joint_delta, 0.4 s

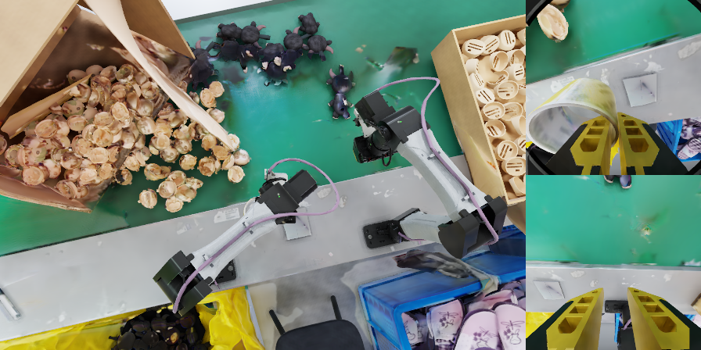R joints 17 84 71 -78 0 13, 229 -230 142, -1 -1 -100, 6 -100 1, 30. L joints -62 92 74 -73 1 -48, 125 55 119, -3 1 -100, -24 -97 -1, 6. Camera 78 92 1094, 16 -3 -99, -21 -98 0

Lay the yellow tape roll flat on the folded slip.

R500500500500500500501 L356660613557492321494
